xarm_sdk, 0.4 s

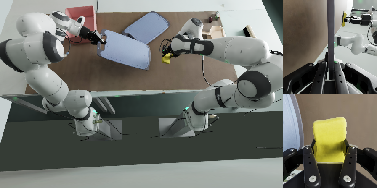R 349 -194 116, 5 32 -95, -13 -94 -32, 51. L 425 237 193, -30 -87 -39, -4 -40 92, 8. Camera -289 23 1041, 36 -2 -93, -4 -100 1
right.set_servo_cartesian([349.4, -194.1, 115.8, -161.1, -0.4, -8.2])
right.set_gripper_position(498)
left.set_servo_cartesian([424.6, 237.3, 192.8, 113.2, 4.9, -17.1])
left.set_gripper_position(78)

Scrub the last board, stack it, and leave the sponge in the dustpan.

right.set_servo_cartesian([412.5, -329.6, 151.2, -167.7, -0.1, -6.5])
right.set_gripper_position(112)
left.set_servo_cartesian([507.9, 149.5, 189.1, 103.4, 3.5, 1.4])
left.set_gripper_position(3)
